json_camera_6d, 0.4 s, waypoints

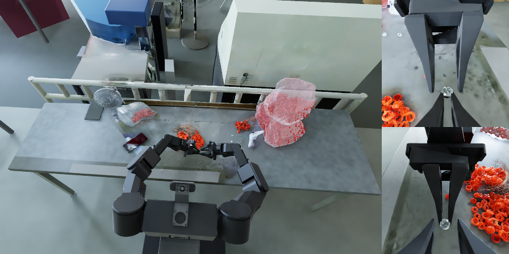R 72 162 1394, -89 13 44, 15 -82 55, 28. L 51 167 1404, 87 38 31, -16 82 -55, 8. Camera 1316, 1 -55 -84
{"right": {"position": [0.072, 0.162, 1.394], "rotation": [-0.433, -0.551, -0.713, 0.150, -0.824, 0.546], "gripper": 0.028}, "left": {"position": [0.051, 0.167, 1.404], "rotation": [0.462, -0.428, -0.777, -0.161, 0.821, -0.548], "gripper": 0.008}}

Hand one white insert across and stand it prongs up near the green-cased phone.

{"right": {"position": [0.121, 0.154, 1.399], "rotation": [-0.444, -0.602, -0.664, 0.266, -0.796, 0.544], "gripper": 0.032}, "left": {"position": [-0.006, 0.158, 1.410], "rotation": [0.485, -0.488, -0.726, 0.001, 0.830, -0.557], "gripper": 0.004}}
